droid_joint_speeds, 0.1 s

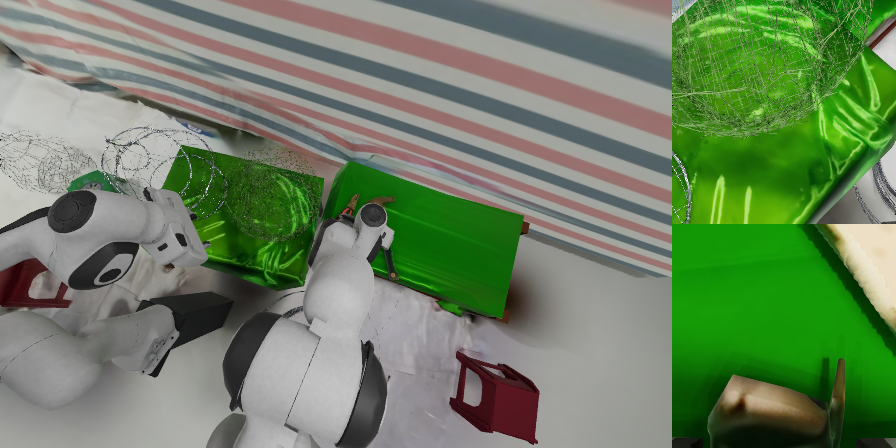R joints 1 36 -4 -121 3 156 48, 565 -308 15, -1 -2 -100, -13 -99 2, 62. L joints -11 -26 -11 -157 -11 139 71, 368 123 271, 12 -8 -99, -63 -77 -1, 77. Camera 384 -265 900, 20 7 -98, 36 -93 0

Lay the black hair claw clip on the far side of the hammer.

[-0.01, 0.00, 0.01, 0.01, 0.00, -0.01, -0.01, 0.18, 0.00, 0.00, 0.00, 0.00, 0.00, 0.00, 0.00, 0.00]
